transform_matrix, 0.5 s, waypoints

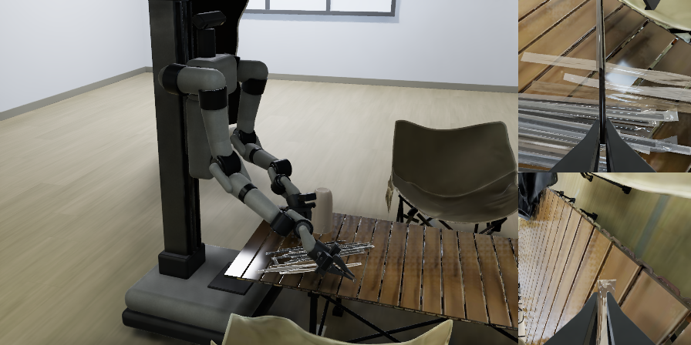R 609 -283 51, 86 0 -51, -46 -42 -78, 7. L 432 -115 78, 53 -50 -68, -69 -72 0, 4. Base. Camera 867 -1674 875, -34 88 -34, 93 36 0
right matrix: 0.215 -0.465 0.859 0.609 -0.908 -0.418 0.001 -0.283 0.359 -0.780 -0.512 0.051; gripper: 0.007
left matrix: 0.489 -0.689 0.535 0.432 -0.470 -0.724 -0.504 -0.115 0.735 -0.005 -0.678 0.078; gripper: 0.004
base: 0.000 0.000 0.000

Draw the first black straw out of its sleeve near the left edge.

right matrix: 0.178 -0.452 0.874 0.617 -0.904 -0.427 -0.036 -0.301 0.389 -0.784 -0.484 0.067; gripper: 0.003
left matrix: 0.507 -0.688 0.520 0.424 -0.481 -0.726 -0.492 -0.110 0.716 -0.001 -0.698 0.068; gripper: 0.001
base: 0.000 0.000 -0.001
